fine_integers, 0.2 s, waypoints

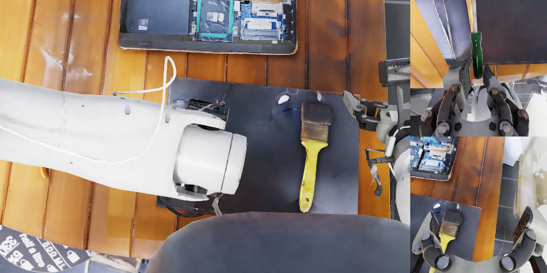R 463 -240 150, 82 12 -56, 16 -99 3, 121. L 298 49 73, 2 1 -100, -14 -99 -2, 15. Camera 171 37 953, 23 1 -97, 6 -100 0
46267,-23981,15028,-27147,-2409,-14526,12060,29809,4890,7294,-31180,2259,-223,1500

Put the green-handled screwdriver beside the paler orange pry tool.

46267,-23981,15028,-27147,-2409,-14526,12060,29202,602,4068,-31303,1587,-126,0
